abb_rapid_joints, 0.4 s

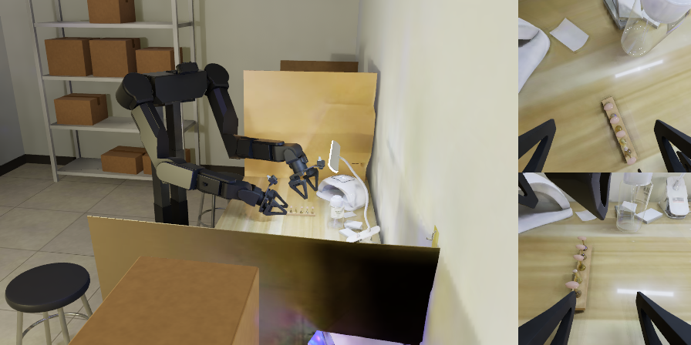R joints -37 -4 27 -46 -10 19 15, 614 77 39, 68 62 -39, 67 -74 0, 60. L joints 47 12 12 52 -17 18 -69, 650 179 92, 46 13 -88, 34 -94 4, 99. Camera 1806 -1099 797, -71 62 -34, 66 75 0
T_ROB_R: MoveAbsJ [-37.2,-4.4,26.7,-46.5,-10.1,18.9,15.2], vmax, fine, tool0;
T_ROB_R: g_MoveTo 60.0;
T_ROB_L: MoveAbsJ [47.5,12.0,11.7,51.9,-17.1,17.8,-69.1], vmax, fine, tool0;
T_ROB_L: g_MoveTo 99.2;

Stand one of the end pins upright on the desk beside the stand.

T_ROB_R: g_MoveTo 61.2;
T_ROB_L: MoveAbsJ [50.8,12.6,11.7,46.4,-18.8,18.4,-69.8], vmax, fine, tool0;
T_ROB_L: g_MoveTo 98.9;
